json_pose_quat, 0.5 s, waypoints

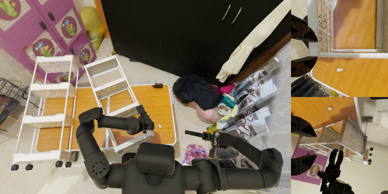R 270 -255 291, 23 94 -26, -16 30 94, 46. L 287 17 242, -6 -9 -99, 45 -89 6, 38. Camera 46 45 1427, 39 0 -92, 3 -100 1
{"right": {"position": [0.270, -0.255, 0.291], "rotation": [0.142, 0.008, 0.795, 0.590], "gripper": 0.046}, "left": {"position": [0.287, 0.017, 0.242], "rotation": [0.038, 0.972, 0.229, -0.038], "gripper": 0.038}}

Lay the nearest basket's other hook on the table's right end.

{"left": {"position": [0.254, 0.048, 0.247], "rotation": [0.012, 0.972, 0.231, -0.048], "gripper": 0.039}}
